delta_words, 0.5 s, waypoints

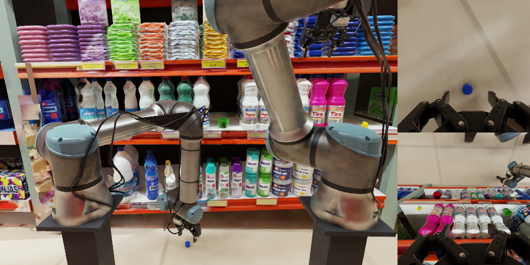R 443 -52 910, 2 87 49, -100 1 3, 88. L -71 825 1009, -1 100 0, -84 -1 54, 88. Camera 866, 0 25 97, 100 2 0

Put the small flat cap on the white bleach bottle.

L left 1 down 25 near 4 tipaway 0
